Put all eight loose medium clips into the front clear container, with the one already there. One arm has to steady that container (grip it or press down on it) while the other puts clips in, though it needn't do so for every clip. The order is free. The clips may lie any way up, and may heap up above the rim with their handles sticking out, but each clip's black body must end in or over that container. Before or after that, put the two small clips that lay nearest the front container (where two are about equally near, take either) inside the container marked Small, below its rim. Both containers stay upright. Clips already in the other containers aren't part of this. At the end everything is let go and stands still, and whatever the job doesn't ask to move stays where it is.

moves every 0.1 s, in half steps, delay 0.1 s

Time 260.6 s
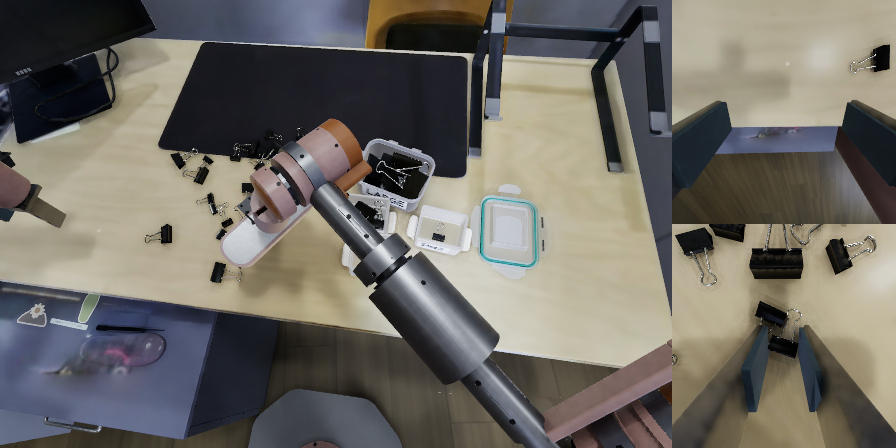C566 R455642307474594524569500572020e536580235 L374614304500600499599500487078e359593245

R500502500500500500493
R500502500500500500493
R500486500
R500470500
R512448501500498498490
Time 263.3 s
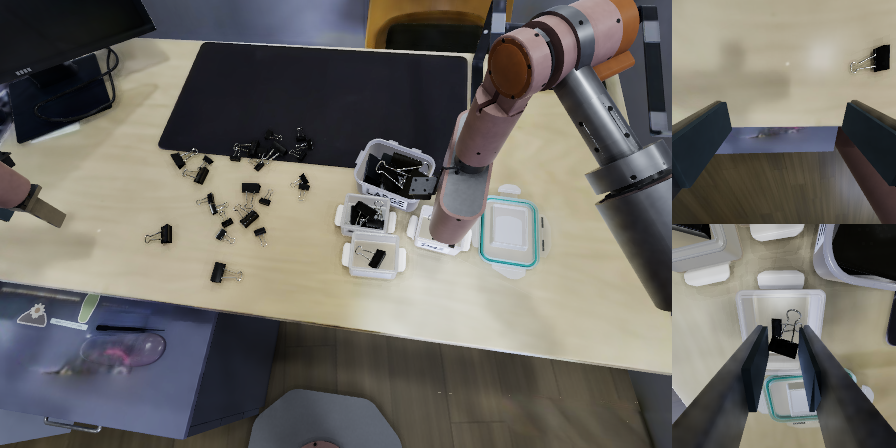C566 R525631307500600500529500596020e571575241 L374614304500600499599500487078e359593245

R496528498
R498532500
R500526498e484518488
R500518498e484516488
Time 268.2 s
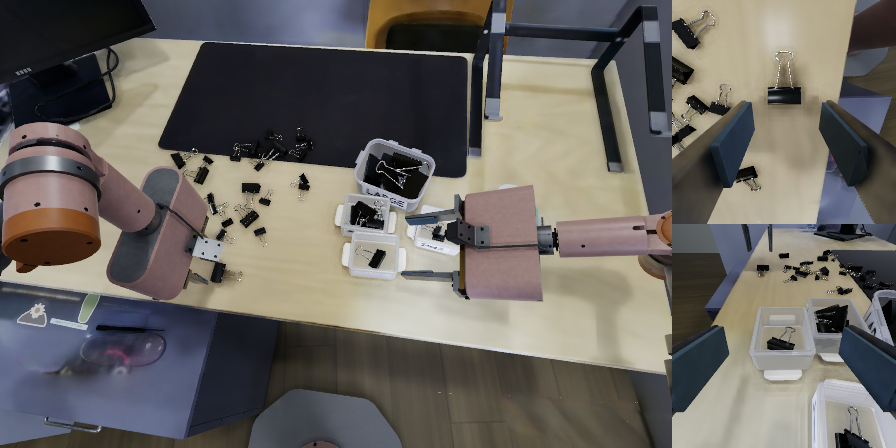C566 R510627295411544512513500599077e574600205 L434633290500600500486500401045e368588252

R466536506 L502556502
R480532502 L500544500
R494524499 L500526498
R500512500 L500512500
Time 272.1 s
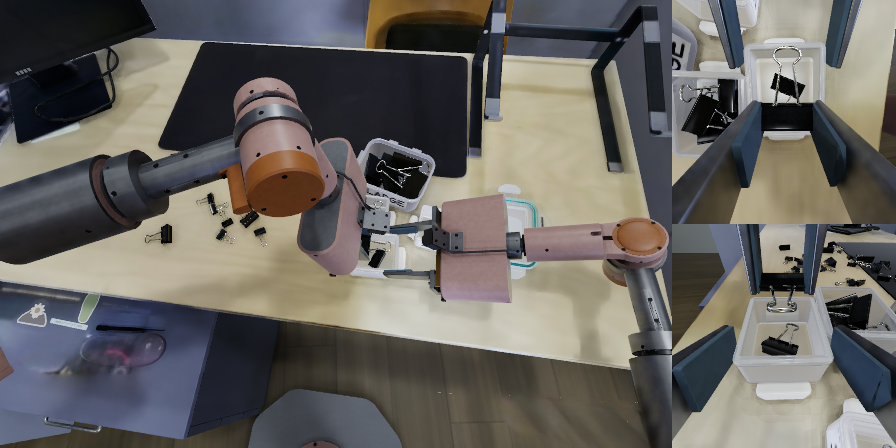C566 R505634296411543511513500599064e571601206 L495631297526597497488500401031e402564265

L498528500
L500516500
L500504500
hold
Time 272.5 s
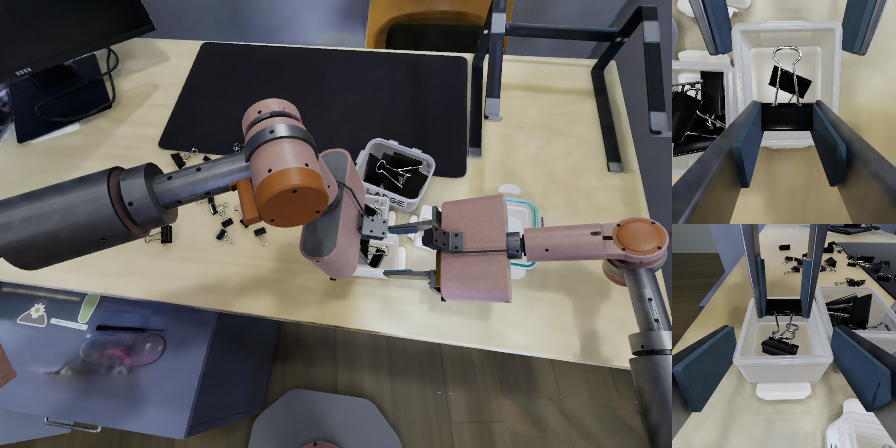C566 R505634296411543511513500599064e571601206 L495636297525597497488500401031e402565264

hold
L500500500500500500514
hold
L500500500500500500496
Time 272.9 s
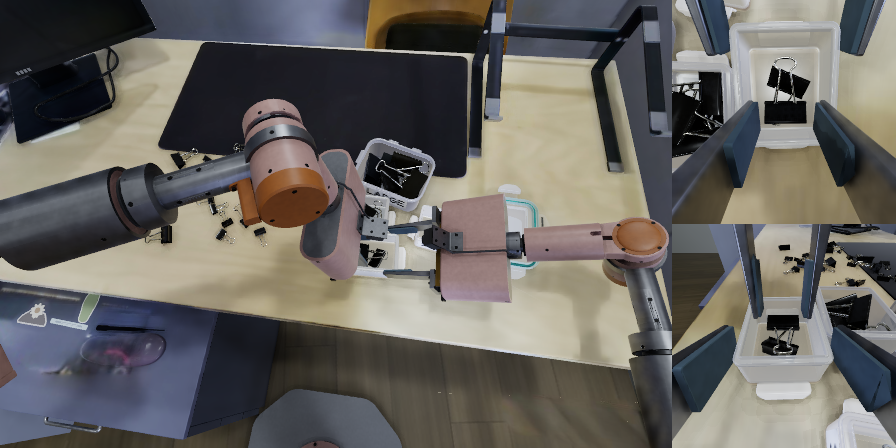C566 R505634296411543511513500599064e571601206 L495636297525597497488500401037e402565264

hold
hold
hold
hold
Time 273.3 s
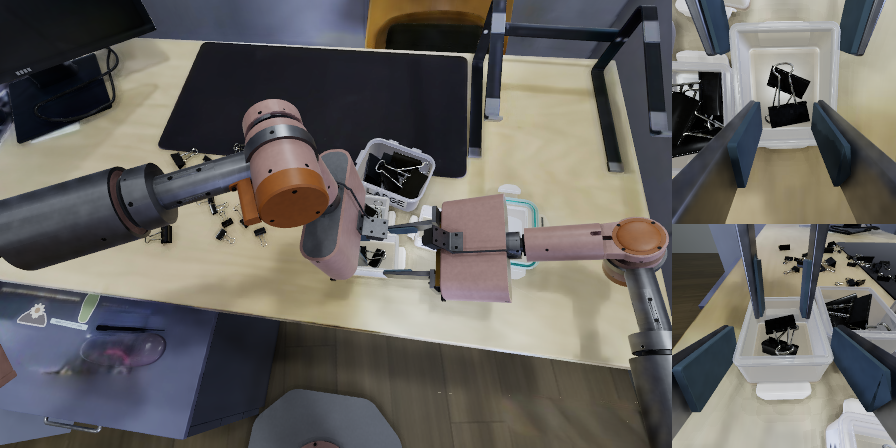C566 R505634296411543511513500599064e571601206 L495636297525597497488500401034e402565265

hold
L500484500
L500468500
L494458501e496506498
L488452501500498500500e492510497
L453464510500492498500
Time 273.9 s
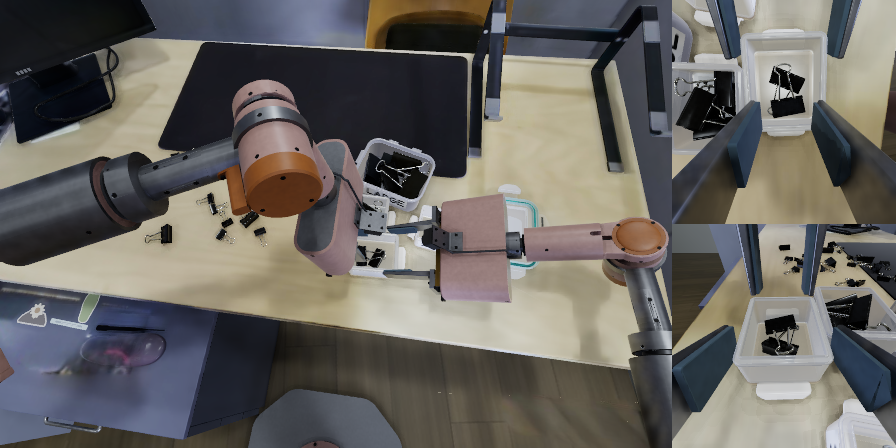C566 R505634296411543511513500599064e571601206 L494629297525597497488500401034e400565265

L417482512500488498500
L383494518500486502500
L369500518500484502500e396552488
L363502519500482500500e394554477
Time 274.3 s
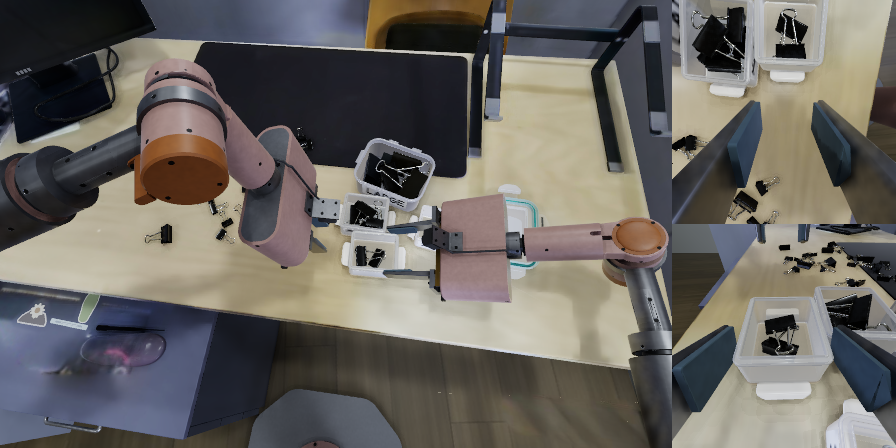C566 R505634296411543511513500599064e571601206 L476625299525597499496500400034e385571266

L363502519500482500500
L361502519500482500500
L363502519500482500500
L363502519500482500500e399522466
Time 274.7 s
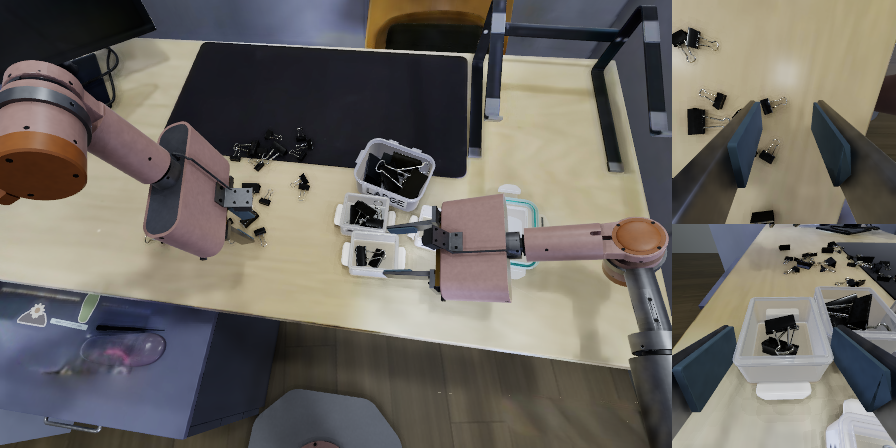C566 R505634296411543511513500599064e571601206 L448625303525597502509500400034e363579261

L363500519500482500500e405518461
L369502518500482500500
L373506517500484500500
L409520513500488500500
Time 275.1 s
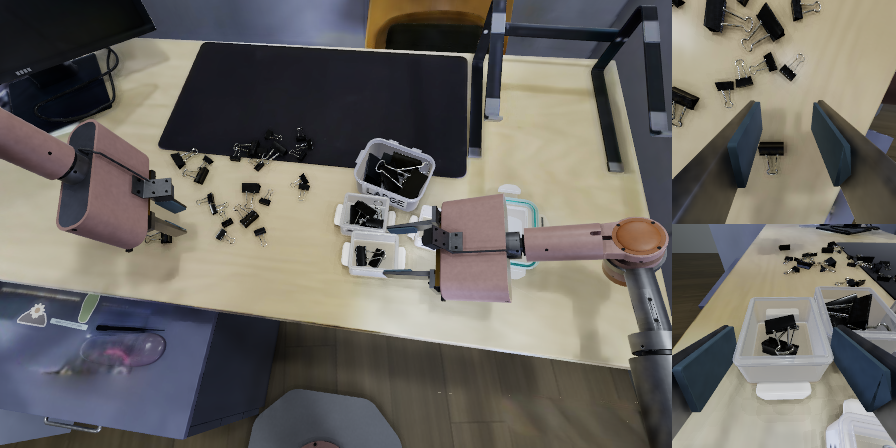C566 R505634296411543511513500599064e571601206 L421626307525597505522500402034e344582255

L443530509500492500500
L474534501
L492536499
L498522500
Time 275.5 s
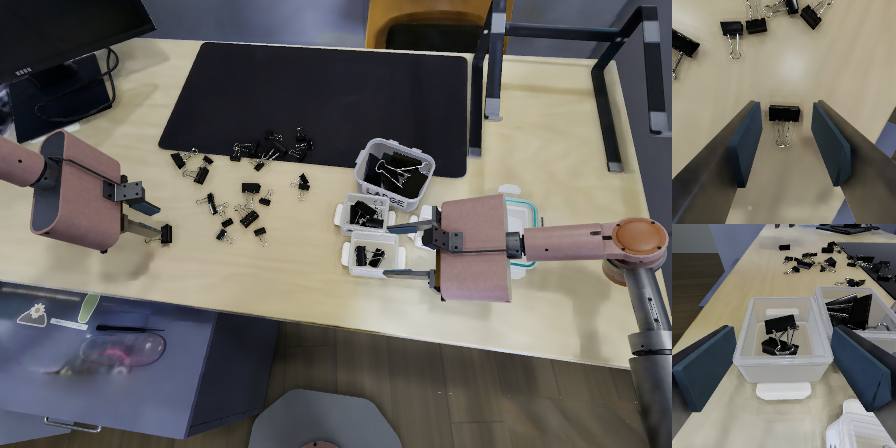C566 R505634296411543511513500599064e571601206 L410631308525597507526500403034e335583250

L500508500
hold
hold
hold
L500512498500504500510
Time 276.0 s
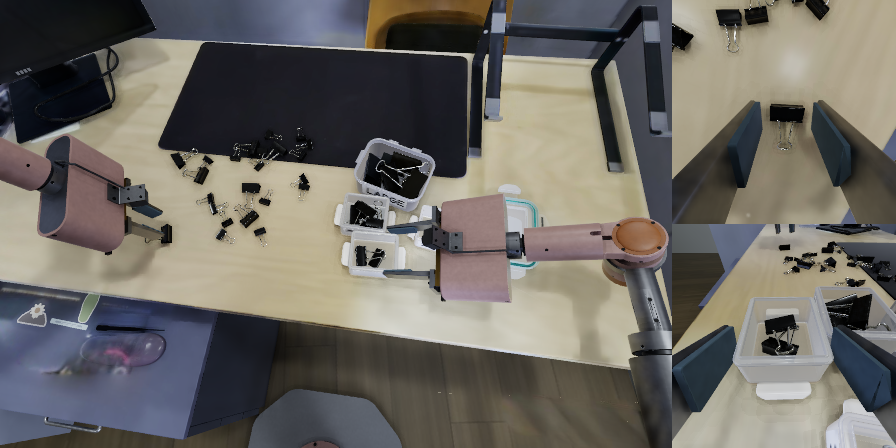C566 R505634296411543511513500599064e571601206 L410633309525597506526500404034e335584249

L502524498500510500510
L502536498500508500500
L500542498500506500500
L500532498
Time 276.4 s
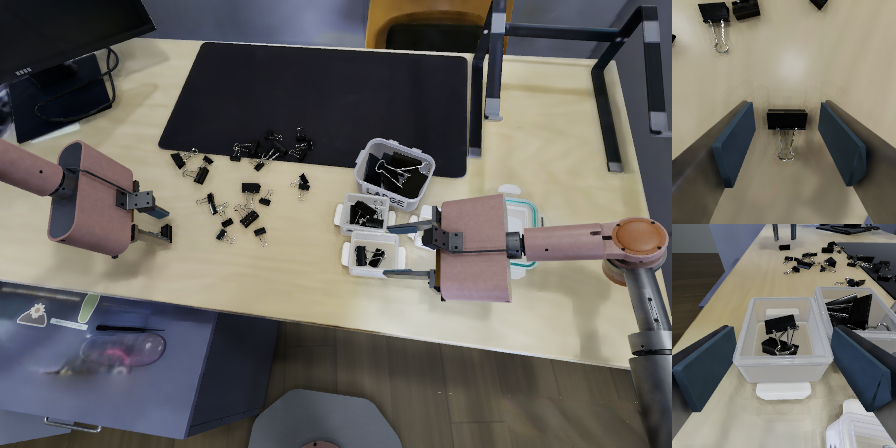C566 R505634296411543511513500599064e571601206 L410638309526596506521500402044e335585248

L500522500
L500510500
hold
hold
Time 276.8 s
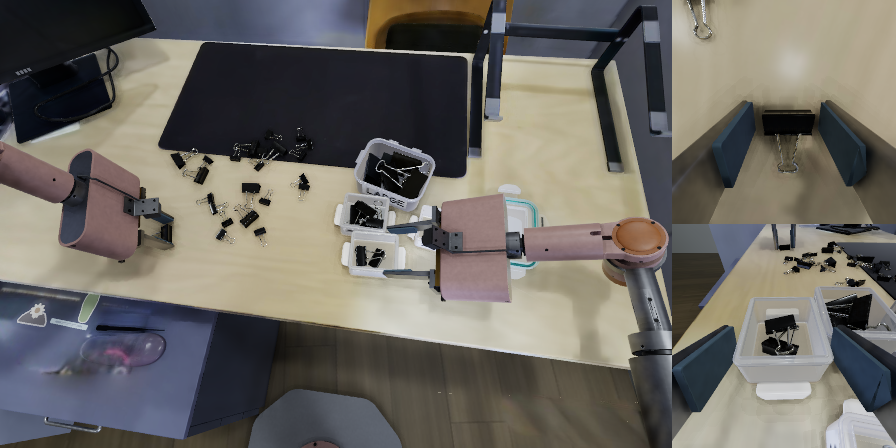C566 R505634296411543511513500599064e571601206 L410642309526597505520500402044e335585247

hold
L500502500500500500482
L500500500500500500482
L500500500500500500494
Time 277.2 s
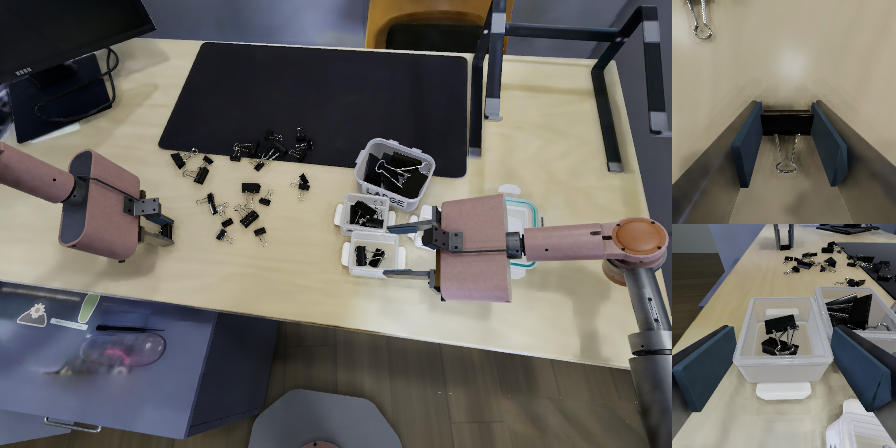C566 R505634296411543511513500599064e571601206 L410642309526597505520500402032e335585247

L500500500500500500495
L500500500500500500495
L500486500500500500505
L500472500
L510450499
L520434498
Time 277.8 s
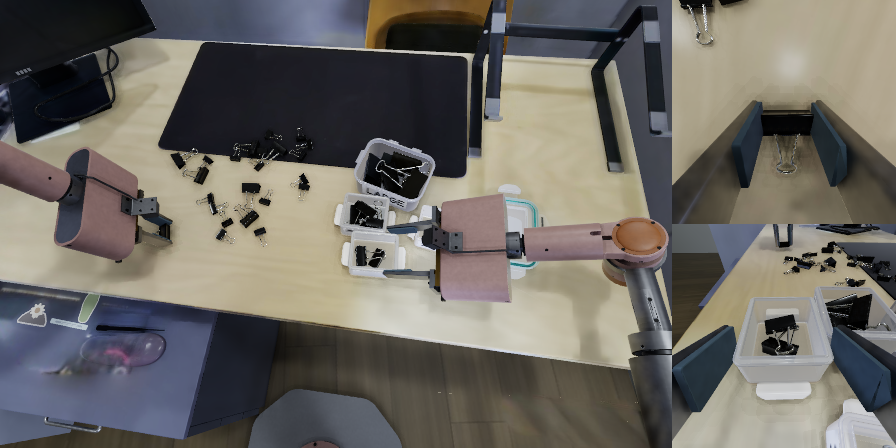C566 R505634296411543511513500599064e571601206 L410639308525597505520500402032e335585248

L550444496500506498500
L580460492500510496500
L605478487499510494500
L621490483499510494500
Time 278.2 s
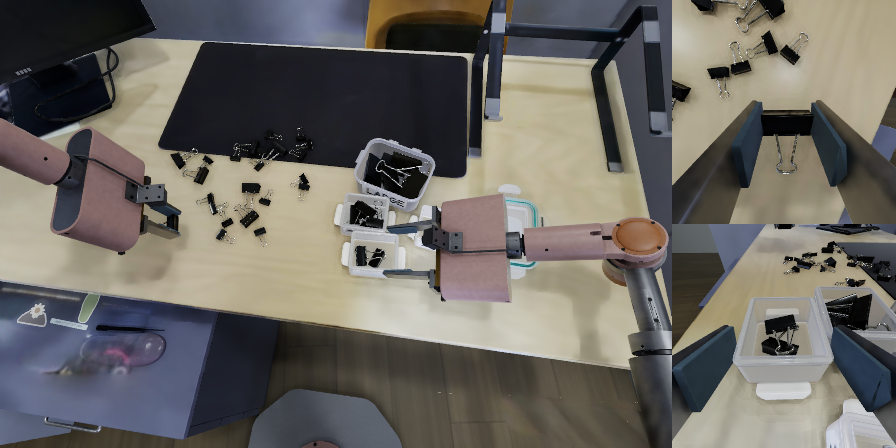C566 R505634296411543511513500599064e571601206 L422629307527596503516499401032e343583254

L627494483499512494500
L627494483501514494500
L627494483501512494500e598500510
L629492482499512494500e600494508
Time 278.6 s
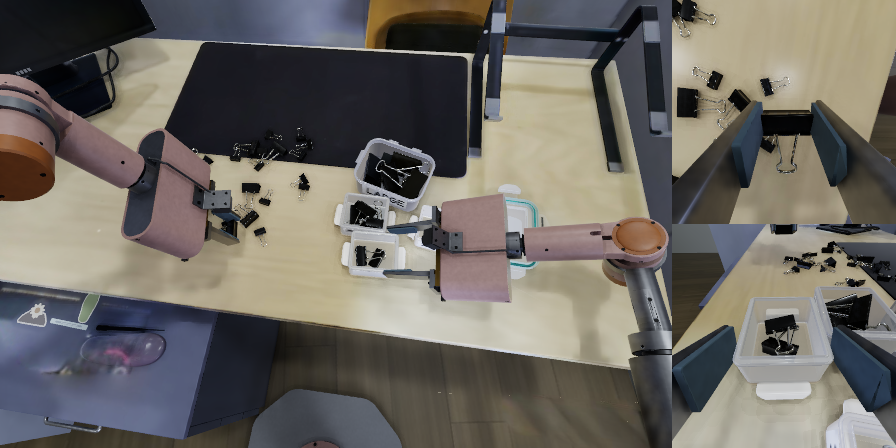C566 R505634296411543511513500599064e571601206 L448628303531595501507498400032e361583258

L629492482499512494500
L629494482501512494500
L627494483501512494500
L627494483499512494500
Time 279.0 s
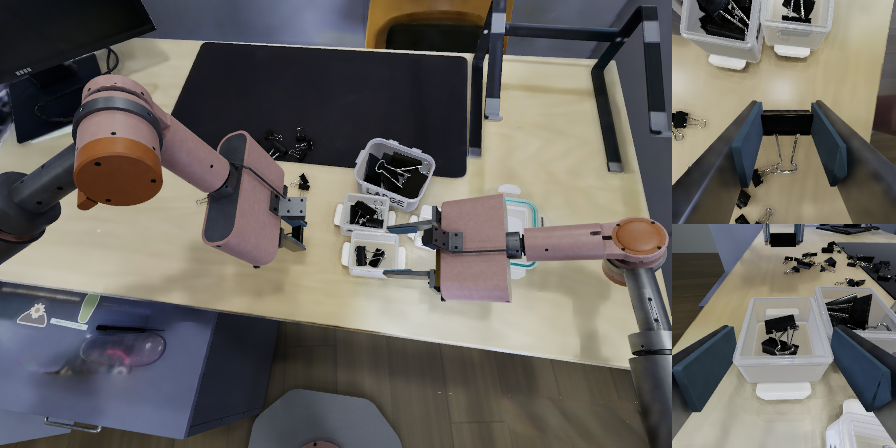C566 R505634296411543511513500599064e571601206 L475627300536593498499498400032e381580259

L623494483499510494500
L617494482501510494500e581454506
L587508485502508496500e554458512
L558522493502506498500
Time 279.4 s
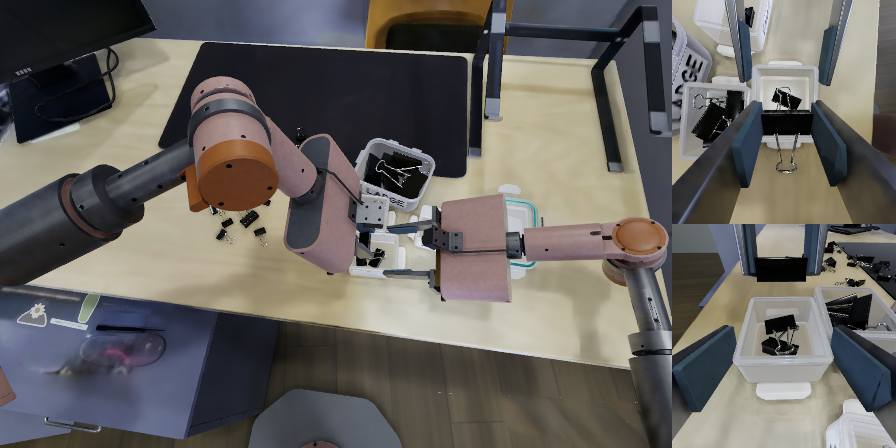C566 R505634296411543511513500599064e571601206 L499626296540592495491499400032e398573261

L528536499
L504546502
L498538500
L500526498
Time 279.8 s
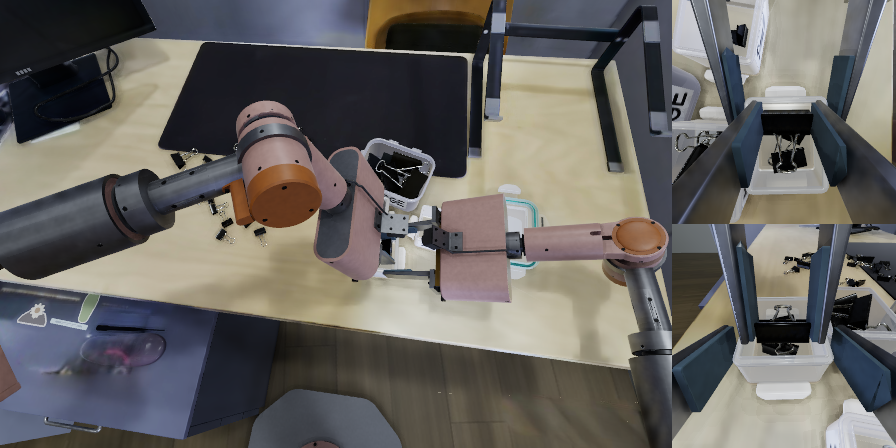C566 R505634296411543511513500599064e571601206 L505633296540591496489500401032e401568262

L500512500
hold
hold
hold
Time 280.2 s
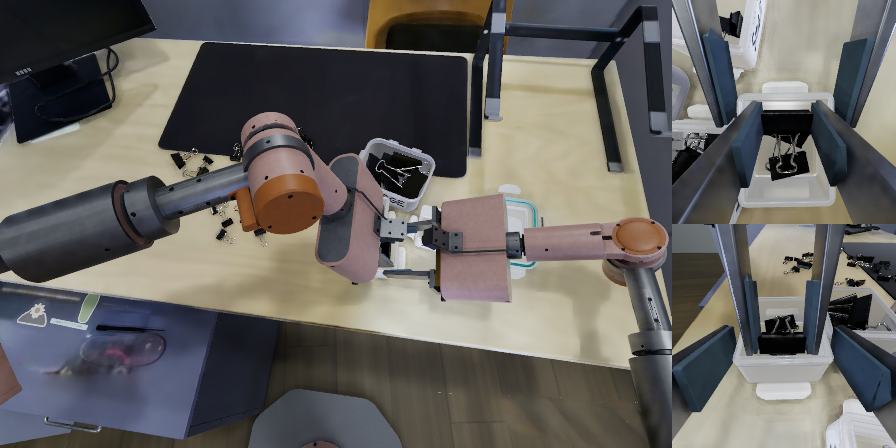C566 R505634296411543511513500599064e571601206 L505635296540591496489500401032e401569262

L500500500500500500514
hold
L500500500498500500496
hold
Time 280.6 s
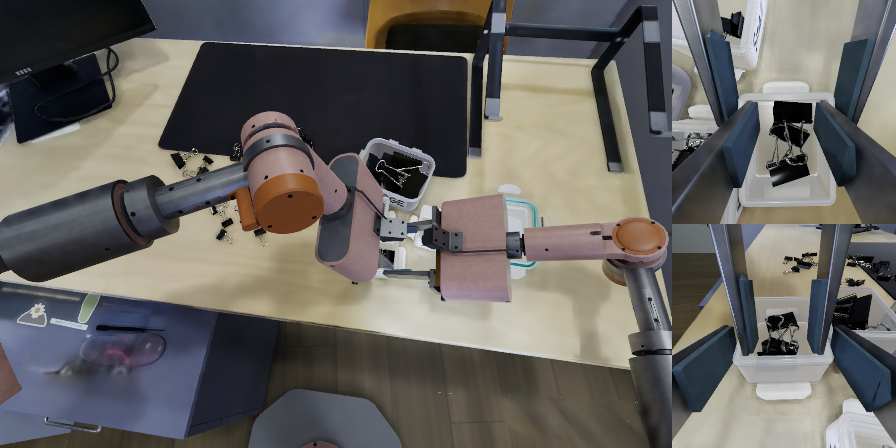C566 R505634296411543511513500599064e571601206 L505635296540591496489500401037e401569262

hold
hold
hold
hold
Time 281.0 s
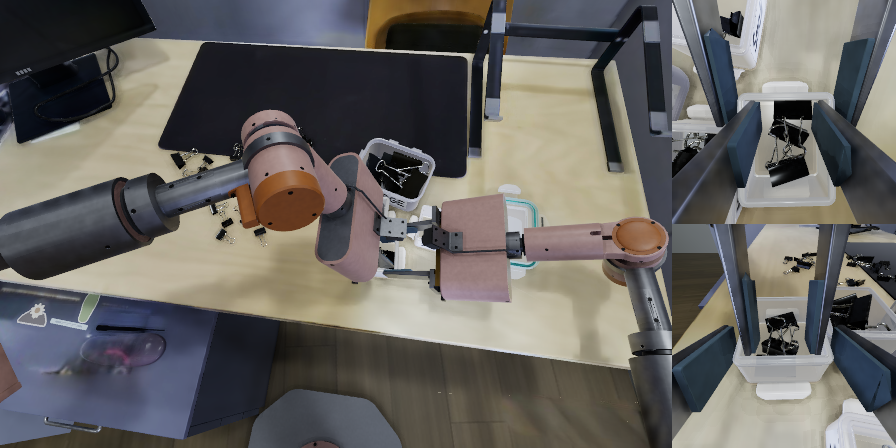C566 R505634296411543511513500599064e571601206 L505635296540591495489500401034e401568263

L500486500
L500472500
L498462500502502500500
L496452502e500500500
L472462518509520505500e493496507
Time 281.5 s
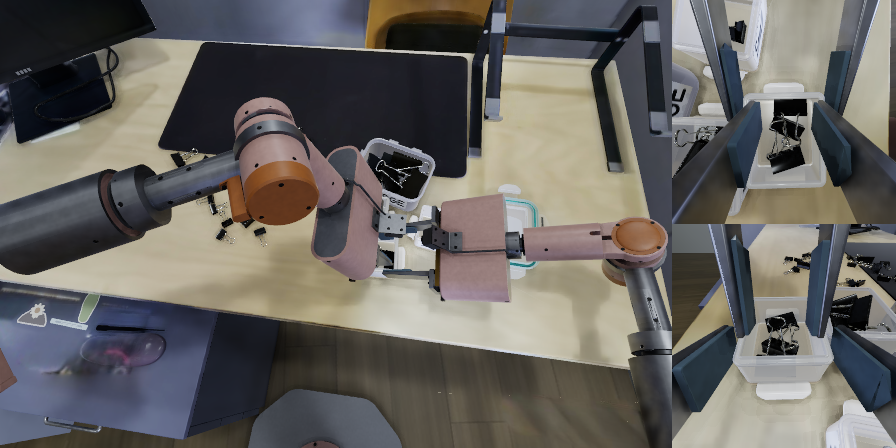C566 R505634296411543511513500599064e571601206 L504630296540592495488500401034e400567264

L449476530515536508500
L425490543520548512500
L406498556524560515500
L398500559522562517500
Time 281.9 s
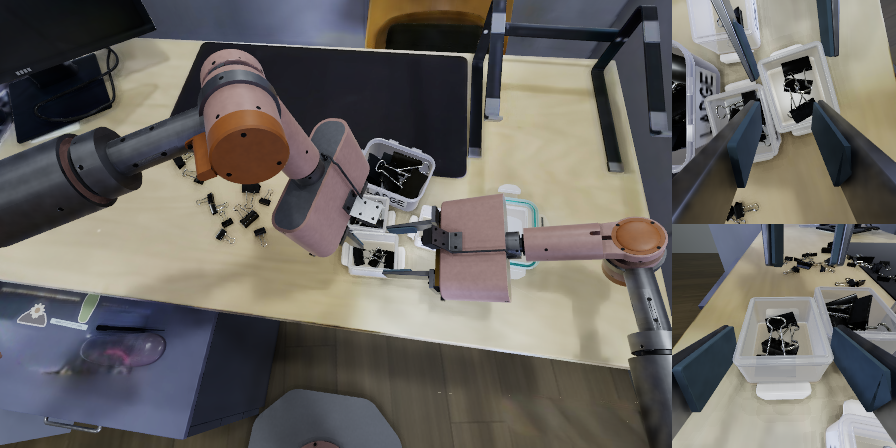C566 R505634296411543511513500599064e571601206 L492626302532595495457510410034e396564268

L399498561520564518500e468486518
L399498563518564518500e473490513
L401498560514562516500
L398500559512564519500
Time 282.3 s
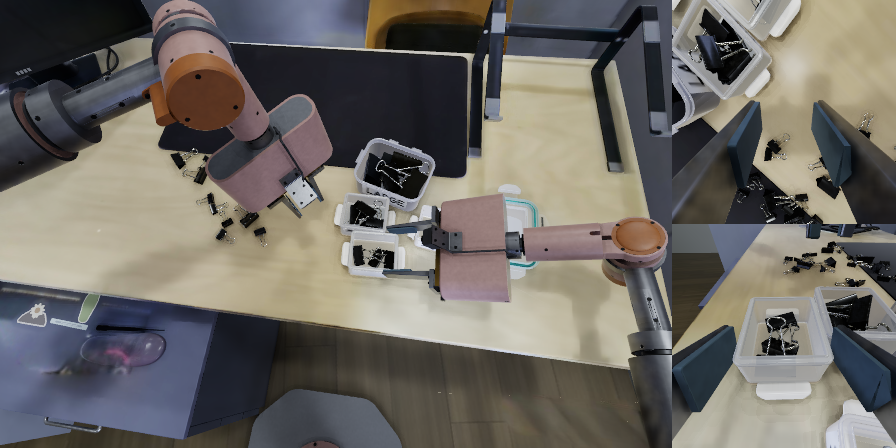C566 R505634296411543511513500599064e571601206 L472625314518598497417514446034e389559273

L399498561512566519500e474484515
L406504554508560517500e483494506
L417510548504552516500
L444522533501534512500
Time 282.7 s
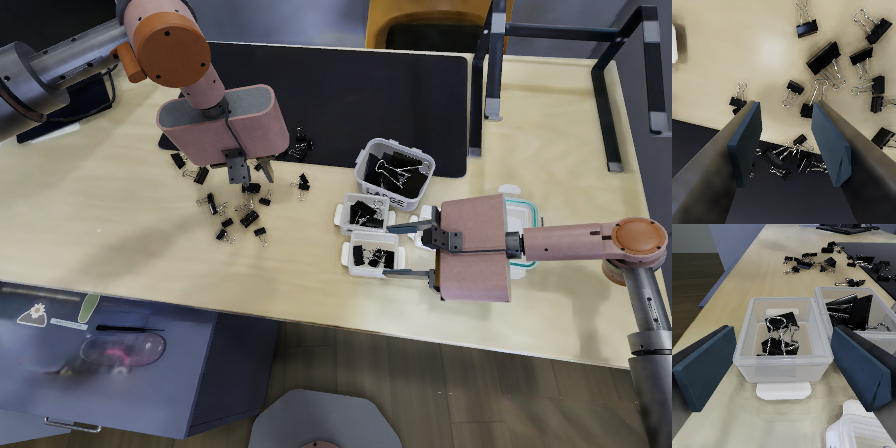C566 R505634296411543511513500599064e571601206 L452626326505600499400505494034e384556276

L468532520501516506500
L485534510500508502500e510528485
L496534500e516534480
L503520496
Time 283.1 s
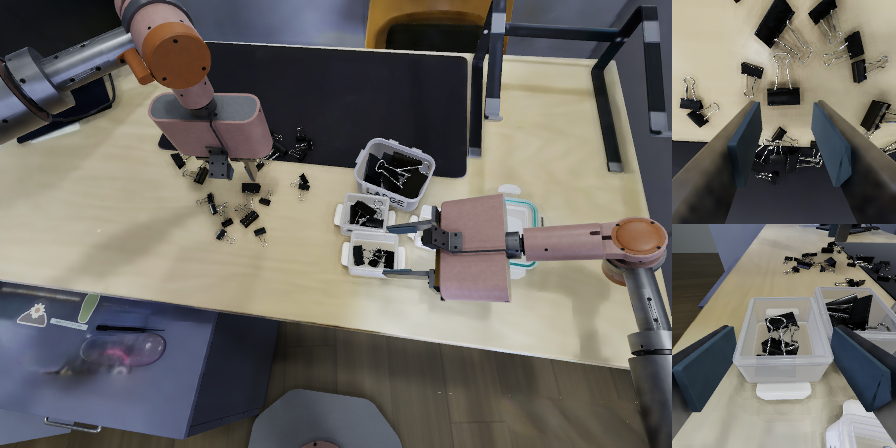C566 R505634296411543511513500599064e571601206 L444632331500600500400500507034e383557276

L502504498
hold
hold
hold
L501512506500496500510
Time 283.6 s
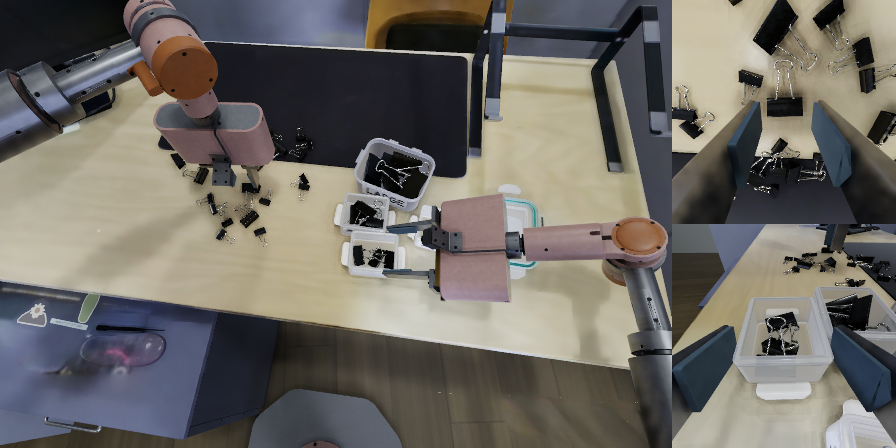C566 R505634296411543511513500599064e571601206 L444634329500600499400500507034e385559274

L501522508500494500510
L501532506500494500500
L502538504
L500530502
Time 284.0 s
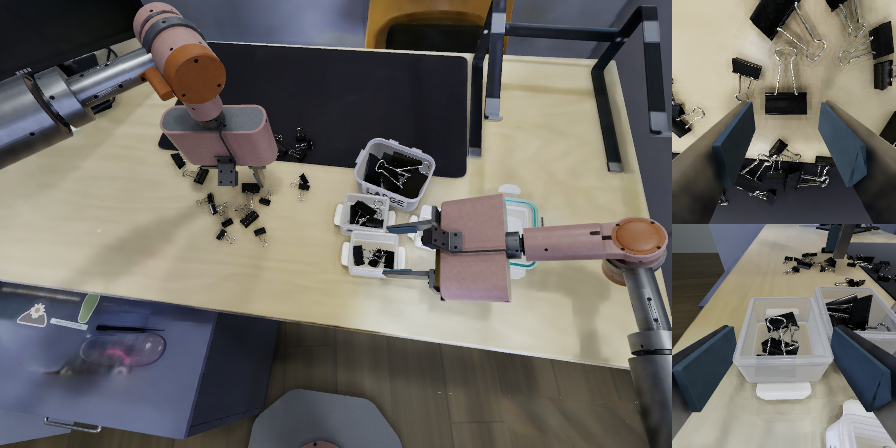C566 R505634296411543511513500599064e571601206 L445639331500600500400500504044e386559274

L500522500
L500510500
Le503508494
Le503508496
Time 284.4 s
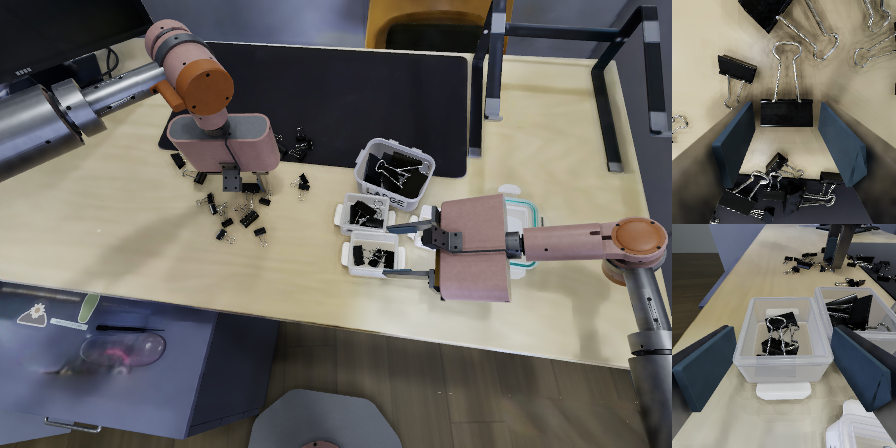C566 R505634296411543511513500599064e571601206 L445643332500600500400500503044e388560273

hold
hold
hold
L500500500500500500482
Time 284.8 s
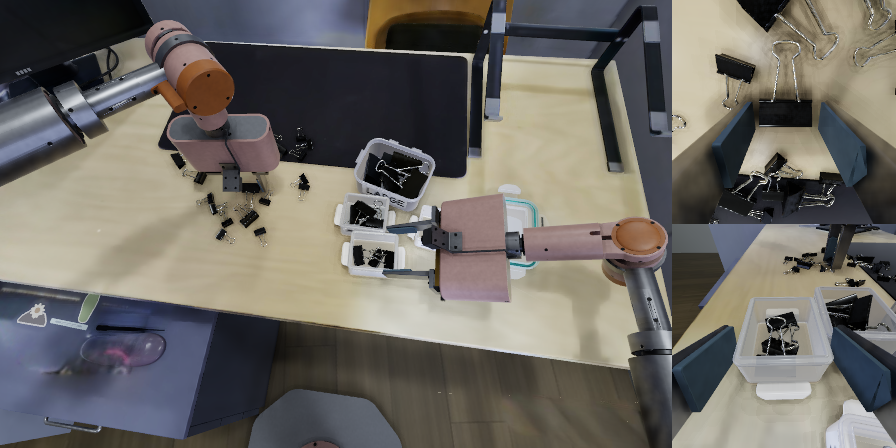C566 R505634296411543511513500599064e571601206 L445643332500600500400500503044e388560272

L500500500500500500482
L500500500500500500494
L500500500500500500495
L500500500500500500495
L500500500500500500495
L500486500500500500505
L500472500
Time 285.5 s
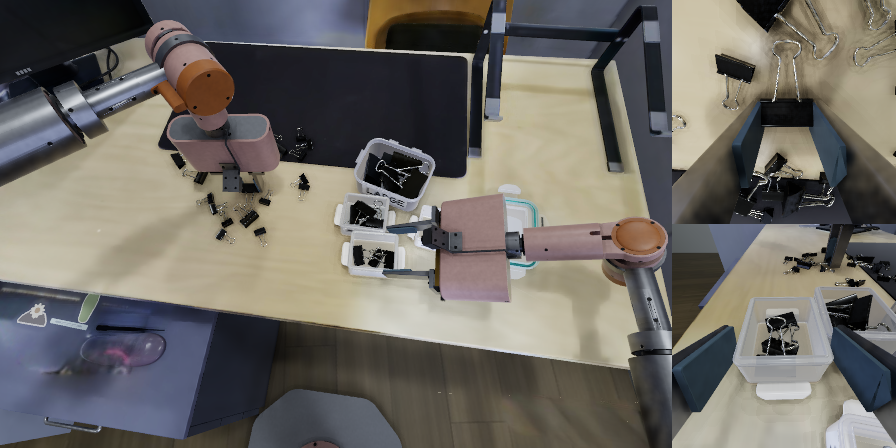C566 R505634296411543511513500599064e571601206 L445642331500600500400500503031e388560273

L509450495500492498500
L519434490500484498500
L541444475499468494500
L562460460499452490500
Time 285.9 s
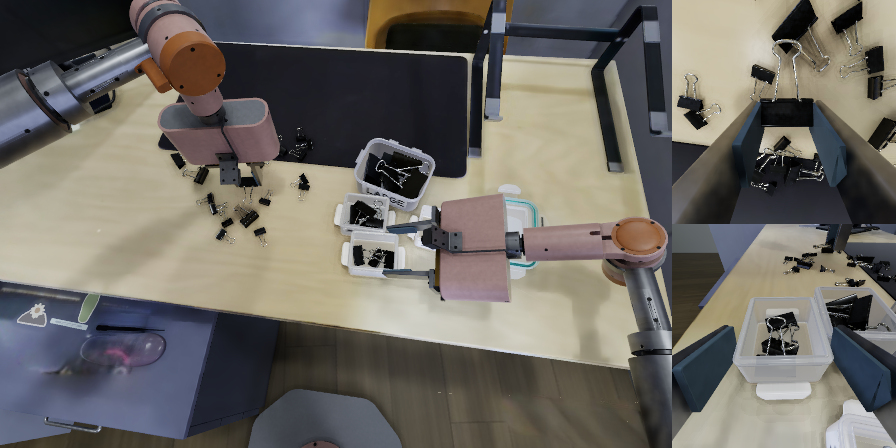C566 R505634296411543511513500599064e571601206 L448632329501600499400501492031e388560273

L578476448497440488500
L588488441495432489500
L593494436492432487500
L593494434490432487500e530516478
